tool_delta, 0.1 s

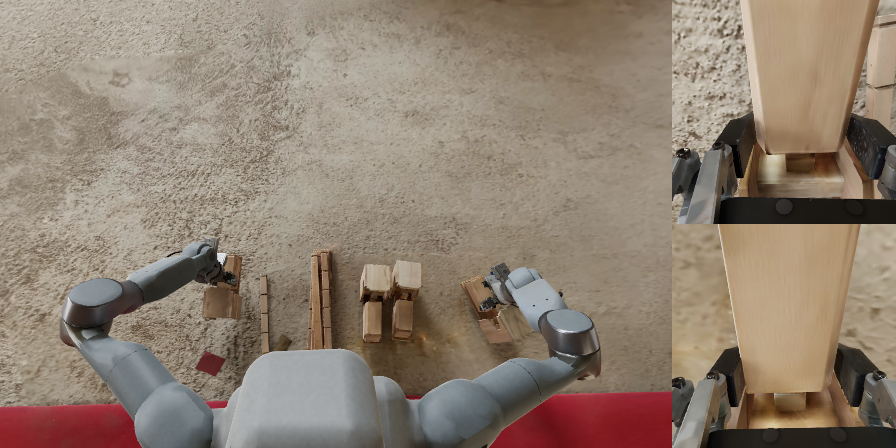R 565 1373 319, 1 100 0, 92 -1 38, 59. L -397 1328 385, 1 100 1, 100 -1 -3, 64. Camera 1453, 0 90 43, 100 0 0

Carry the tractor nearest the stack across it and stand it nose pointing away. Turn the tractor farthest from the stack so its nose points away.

R498501506500500513459 L496486522501498495459
